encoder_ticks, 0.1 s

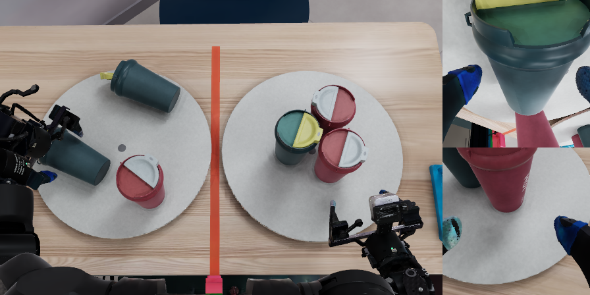R joints -44 41 8 94 33 13 8, 219 -267 116, 84 19 -50, 21 -98 -1, 90. L joints -31 -38 11 49 -63 40 74, 312 306 83, 10 -21 -97, 85 -48 20, 90. Camera 16 -22 964, 34 2 -94, 2 -100 -1
1548,2511,2142,3116,2423,2192,2143,90,1696,1617,2177,2604,1327,2500,2892,90

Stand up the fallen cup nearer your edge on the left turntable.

1548,2511,2142,3116,2423,2192,2143,91,1678,1643,2183,2552,1331,2483,2871,91
